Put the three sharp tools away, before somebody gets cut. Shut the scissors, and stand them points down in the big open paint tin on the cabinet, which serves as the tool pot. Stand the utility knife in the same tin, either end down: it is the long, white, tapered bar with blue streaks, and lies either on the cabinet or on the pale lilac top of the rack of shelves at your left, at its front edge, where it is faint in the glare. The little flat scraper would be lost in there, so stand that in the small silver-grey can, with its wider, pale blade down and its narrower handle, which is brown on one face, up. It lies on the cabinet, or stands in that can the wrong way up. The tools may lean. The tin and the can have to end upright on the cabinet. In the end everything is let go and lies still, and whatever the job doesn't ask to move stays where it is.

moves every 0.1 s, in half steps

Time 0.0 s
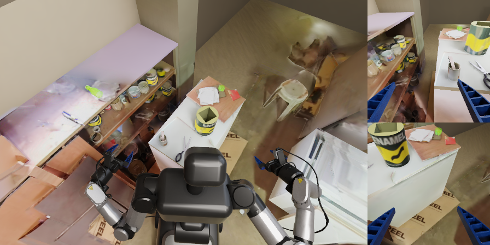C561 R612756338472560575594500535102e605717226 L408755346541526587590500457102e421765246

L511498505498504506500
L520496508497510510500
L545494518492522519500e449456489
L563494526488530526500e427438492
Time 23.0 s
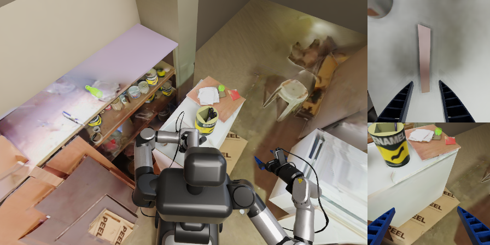C561 R612756338472560575594500535102e605717226 L496808367482596519570500571042e445730350

L498506499
L498508499
L499508498e503480505
L499508498e503476505
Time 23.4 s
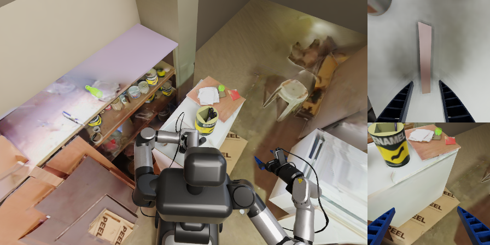C561 R612756338472560575594500535102e605717226 L496809367482597519570500571042e445729350

L497506503
L499508502
L500508500
L501508498
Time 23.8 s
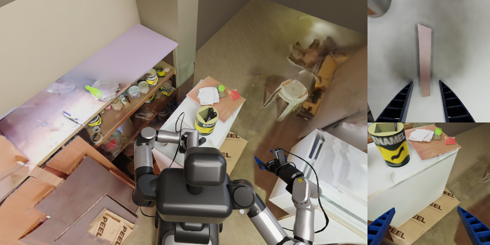C561 R612756338472560575594500535102e605717226 L495810368481596519570499571042e446728350

L501510498e504492501
L502510499e506490502
L500506500
L500508500
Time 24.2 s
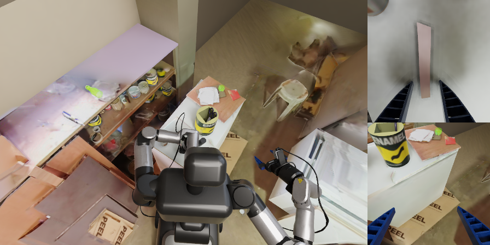C561 R612756338472560575594500535102e605717226 L496811367482596519570499571042e446727351

L500500500
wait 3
L500500500500500500460
L500500500500500500460
L500500500500500500473
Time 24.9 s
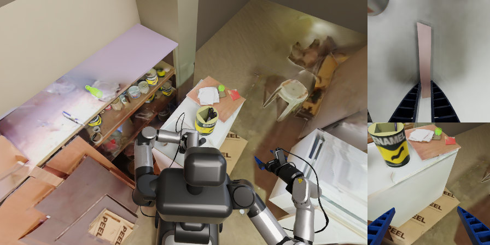C561 R612756338472560575594500535102e605717226 L496811367481596519570500571015e446727351

L500500500500500500486
L500500500500500500486
L500500500500500500486
L499490502
L499480502499500498490
L500456508493496488490
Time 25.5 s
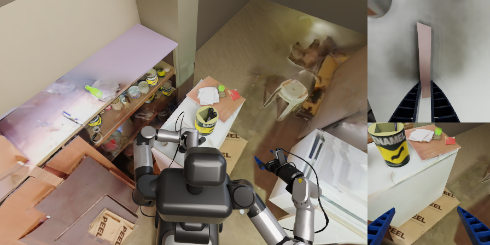C561 R612756338472560575594500535102e605717226 L495808368483597517570500571015e444725350

L500438515489490480490
L496420528485484468490
L493412531478482456490
L482412538478478449490
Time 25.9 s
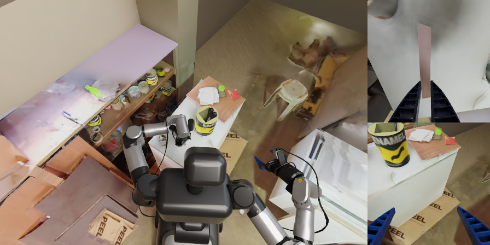C561 R612756338472560575594500535102e605717226 L494792372508600503561493579015e428719347

L480416538477476445490
L473418534478476443490
L465420531480476444490
L454428528482474444490
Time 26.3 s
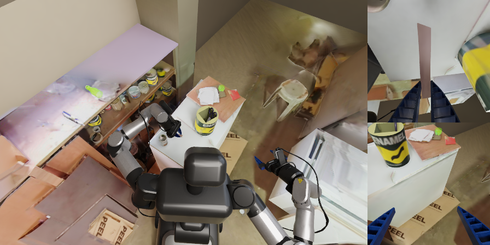C561 R612756338472560575594500535102e605717226 L489774378549587492543484589015e410719338

L445434523482472444490e432530442
L432446517479470445490e438536435
L426456511478470447490
L417476506478468449490
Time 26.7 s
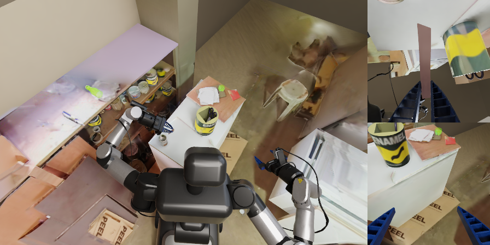C561 R612756338472560575594500535102e605717226 L476762381581559494518485597015e398725325

L415490503478466447490
L421512499480468456490
L430524497482472463490
L451522495487482473490e495546463
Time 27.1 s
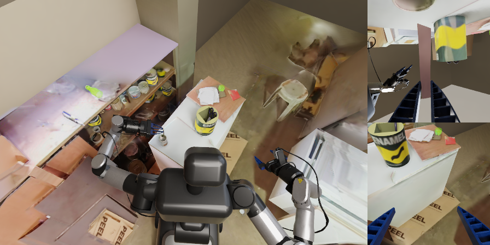C561 R612756338472560575594500535102e605717226 L461764381595532506495496600015e392732313

L470520495491488483490e501540475
L488508498497494491490
L496504499
hold
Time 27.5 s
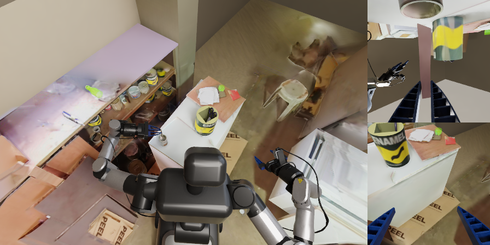C561 R612756338472560575594500535102e605717226 L458766381596527509491499600015e393737311

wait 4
L500514500
L500528500
L500556500
L500576500
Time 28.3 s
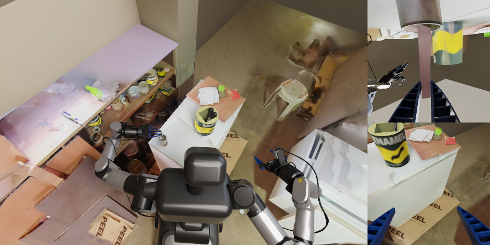C561 R612756338472560575594500535102e605717226 L458774381596526509491499600015e395741312

L502572499
L502558501
L502536501
L502520501e510516501
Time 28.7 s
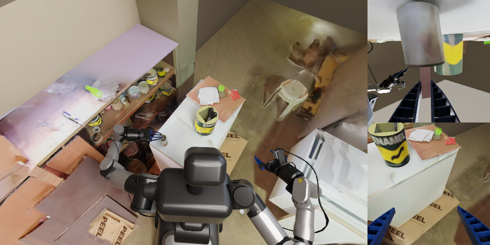C561 R612756338472560575594500535102e605717226 L458784381596526509491499600015e398746314

L500508500502500501517
L499502502500498500517
L500502500499500502513
hold
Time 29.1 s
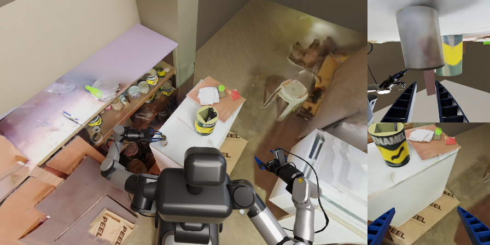C561 R612756338472560575594500535102e605717226 L458785381596526510490499600031e399747314

hold
hold
L494498500
L488496498
L469490499
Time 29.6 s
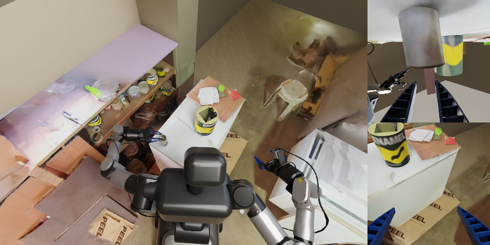C561 R612756338472560575594500535102e605717226 L456784380596527509491499600031e398746314

L453484498501500502500
L428478503505500516500
L410476506509500526500
L394474511513502540500
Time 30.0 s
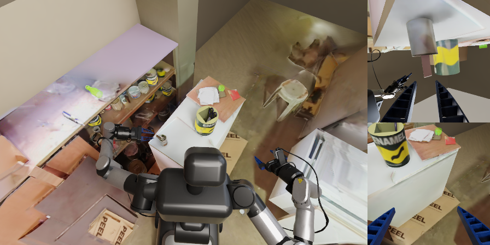C561 R612756338472560575594500535102e605717226 L440780380591540509492494600031e395738314

L385476513513504552500
L381474514516506557505
L381476514515506559505
L380474516515504559507
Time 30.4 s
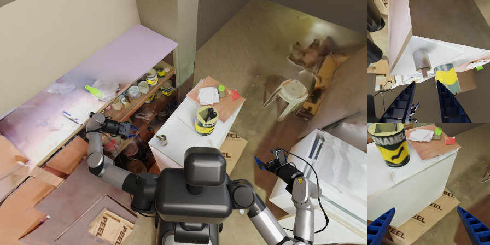C561 R612756338472560575594500535102e605717226 L415776383567573512501482598036e391722315

L380470516515506559505
L377470512515506559507
L376468514515506559505
L374468514511506560508e498468493
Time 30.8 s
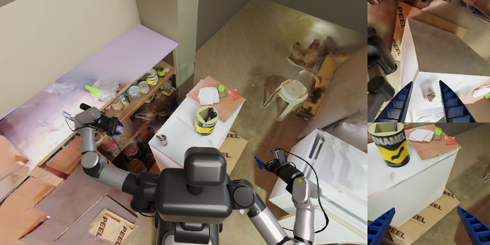C561 R612756338472560575594500535102e605717226 L388771385530594518515476596045e389711313

L376466516511508560506e499476496
L377462519512508556506
L374462516510508557500
L374462516507508559500
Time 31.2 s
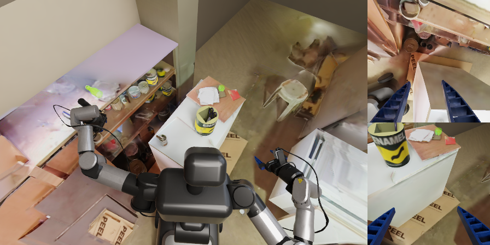C561 R612756338472560575594500535102e605717226 L361763389488596525531480593051e389707311

L376462516505508558500
L376470516505506558500
L376476516504508556500
L391494513500506548500
